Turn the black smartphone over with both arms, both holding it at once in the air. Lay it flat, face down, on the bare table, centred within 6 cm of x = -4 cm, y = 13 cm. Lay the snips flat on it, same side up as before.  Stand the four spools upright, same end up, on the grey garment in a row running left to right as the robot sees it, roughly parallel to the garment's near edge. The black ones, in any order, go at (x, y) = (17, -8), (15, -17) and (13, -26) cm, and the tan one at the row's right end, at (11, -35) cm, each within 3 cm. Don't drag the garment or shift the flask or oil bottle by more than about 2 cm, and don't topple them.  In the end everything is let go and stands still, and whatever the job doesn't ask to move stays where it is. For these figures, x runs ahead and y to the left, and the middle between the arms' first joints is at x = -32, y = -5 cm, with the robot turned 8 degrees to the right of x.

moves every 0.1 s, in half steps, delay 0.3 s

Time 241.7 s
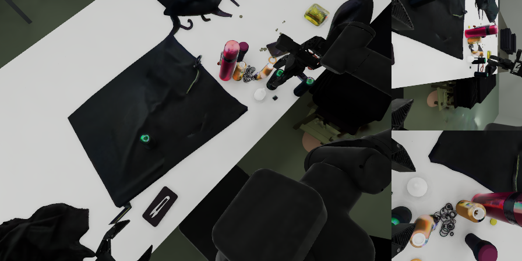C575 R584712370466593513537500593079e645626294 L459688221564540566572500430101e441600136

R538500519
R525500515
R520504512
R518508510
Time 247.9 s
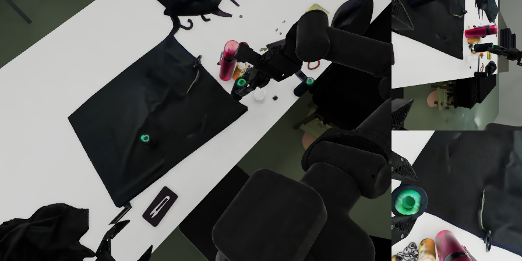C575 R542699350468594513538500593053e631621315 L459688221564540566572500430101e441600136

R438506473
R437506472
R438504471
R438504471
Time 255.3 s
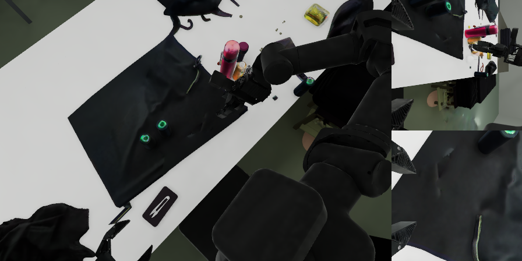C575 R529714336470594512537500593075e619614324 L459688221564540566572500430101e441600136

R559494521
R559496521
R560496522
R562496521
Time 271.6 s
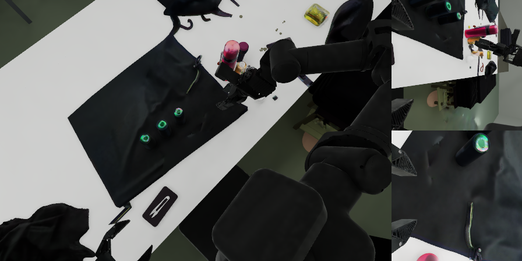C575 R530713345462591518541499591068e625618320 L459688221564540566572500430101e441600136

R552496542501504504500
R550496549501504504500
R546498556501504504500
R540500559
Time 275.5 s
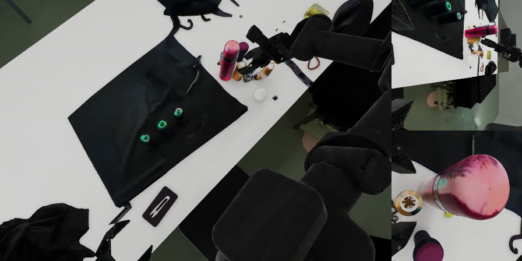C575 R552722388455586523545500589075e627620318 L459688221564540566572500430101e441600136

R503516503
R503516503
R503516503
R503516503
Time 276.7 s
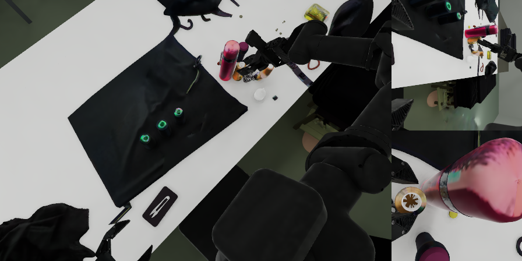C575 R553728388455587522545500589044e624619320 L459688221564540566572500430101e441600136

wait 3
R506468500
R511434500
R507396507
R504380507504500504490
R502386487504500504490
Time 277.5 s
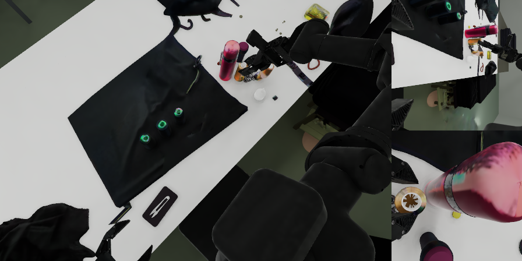C575 R555725387457588521545501589044e627620318 L459688221564540566572500430101e441600136

R501400466
R494436448
R488466442
R478488437
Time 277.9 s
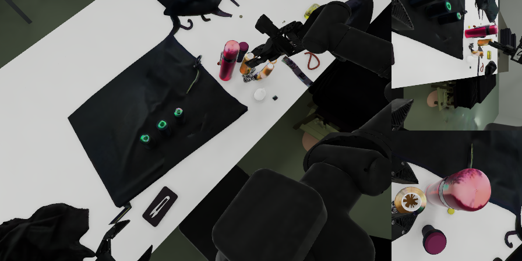C575 R558703383456588521545501589044e635623310 L459688221564540566572500430101e441600136

R468494441501498501490
R456496448501496501490
R450500454
R443500461501496501490
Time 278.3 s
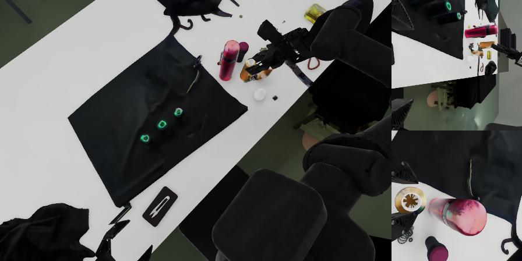C575 R553699370455587522545500589044e639625305 L459688221564540566572500430101e441600136

R438498465
R435498471500496500490
R434500475
R434500478501496499490
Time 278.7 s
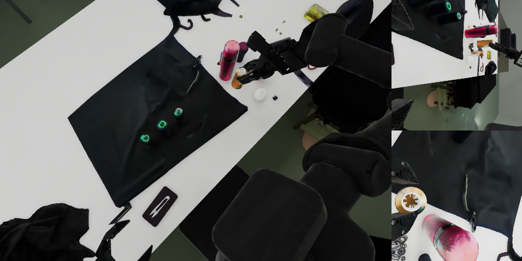C575 R542699361455586521544501590044e636624308 L459688221564540566572500430101e441600136

R435502479
R434500480500496500490
R435502482
R437506483
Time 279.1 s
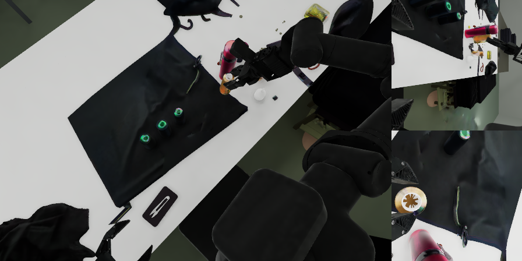C575 R530699357454587521542501591044e630620315 L459688221564540566572500430101e441600136

R437508481501496499490
R437512481
R437516481
R440526481500498500490
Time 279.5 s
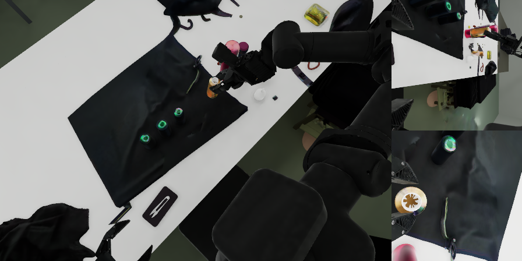C575 R515700352454586519540501592044e618613324 L459688221564540566572500430101e441600136

R442534481
R458548485500498497490e433486523
R468560487e440494519
R487562493
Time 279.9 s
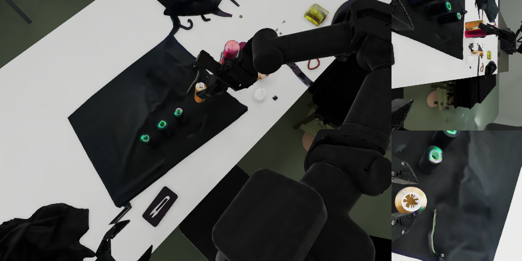C575 R503703349453586519539501592044e607610330 L459688221564540566572500430101e441600136

R497556497
R503548500
R501526499
R500520500
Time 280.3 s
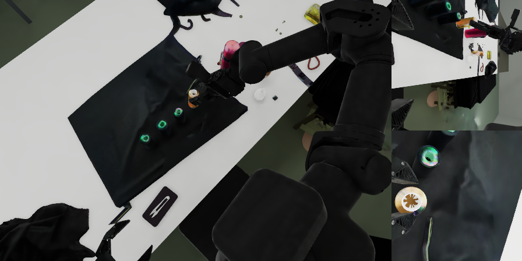C575 R497715347454587519539501592044e596610334 L459688221564540566572500430101e441600136

R496520501
R500522500
R500518500
R499516501
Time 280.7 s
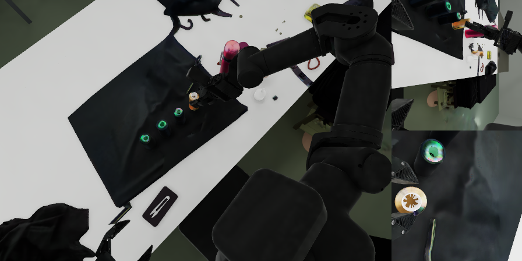C575 R497720347454587519539501592044e594612334 L459688221564540566572500430101e441600136

R499514501
R500514500
R499514501
R497508500
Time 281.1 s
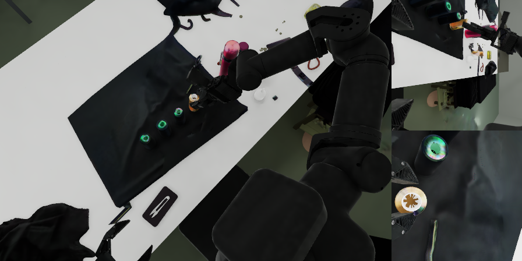C575 R497724346454587519539501592044e592613335 L459688221564540566572500430101e441600136

hold
hold
hold
R499500501501498501520
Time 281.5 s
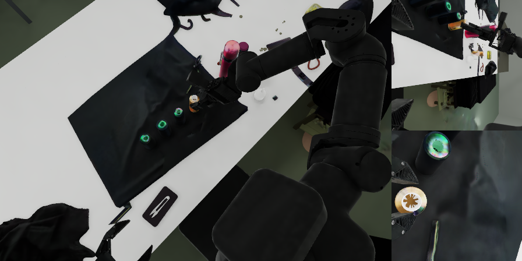C575 R497726346454587519539501592044e591614335 L459688221564540566572500430101e441600136

R499500501501498501520
R500500500500500500518
R501500501500500500508
hold
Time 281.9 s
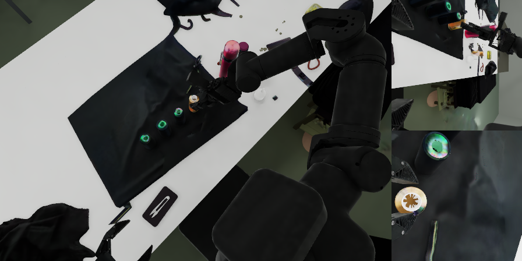C575 R497726346453586519538500593050e591614335 L459688221564540566572500430101e441600136

hold
hold
hold
R500466500
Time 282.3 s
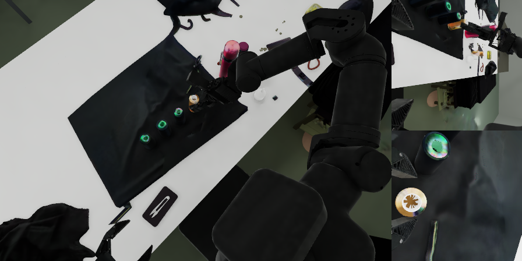C575 R497726346453586519538500593063e593613335 L459688221564540566572500430101e441600136

R500434500
R504400507
R514386512
R529384519
R541386522
R522430515
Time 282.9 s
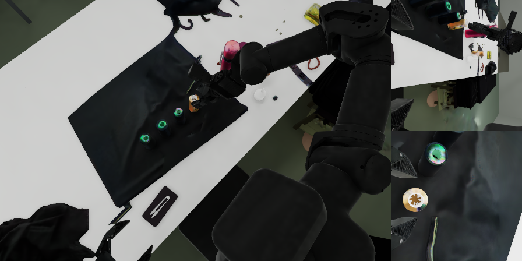C575 R501710347455587518538500593063e600609332 L459688221564540566572500430101e441600136

R496470507
R497496497
R499500496
hold
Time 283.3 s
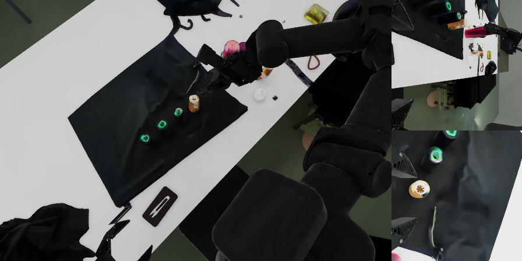C575 R506696350454586519538500592063e610607329 L459688221564540566572500430101e441600136

hold
hold
hold
hold
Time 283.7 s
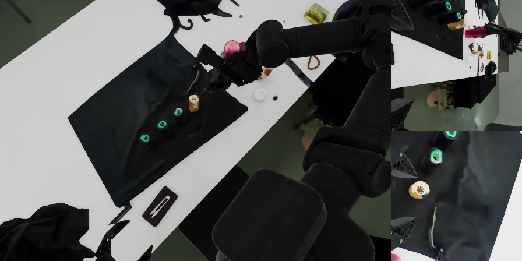C575 R506696350453586519538500593063e610607329 L459688221564540566572500430101e441600136

hold
hold
hold
hold
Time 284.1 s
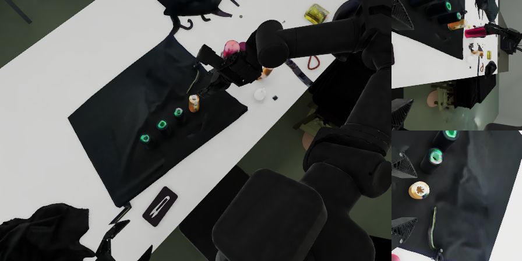C575 R506696350453586519538500593063e610607329 L459688221564540566572500430101e441600136

hold
hold
hold
hold
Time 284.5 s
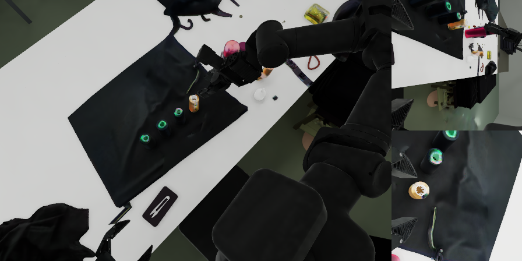C575 R506696350453586519538500593063e610607329 L459688221564540566572500430101e441600136

done
